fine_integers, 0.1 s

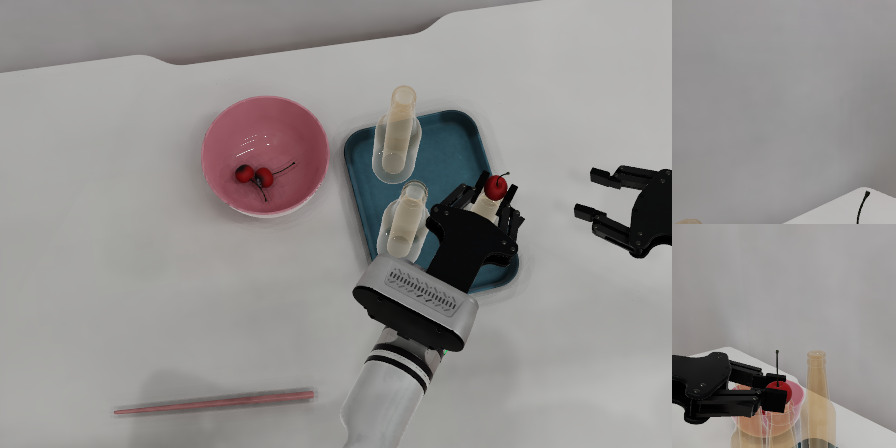R 374 -253 194, 58 75 -31, 79 -61 0, 35. L 392 -149 211, 76 -61 -21, -63 -78 -1, 23. Camera 120 57 1033, 31 -6 -95, -18 -98 0
37449,-25314,19389,-19680,-9645,-14295,3522,39157,-14935,21092,20356,-7361,16602,2269

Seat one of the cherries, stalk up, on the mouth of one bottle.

37443,-25319,19377,-19685,-9648,-14289,3404,39193,-14901,21099,20355,-7384,16625,2031
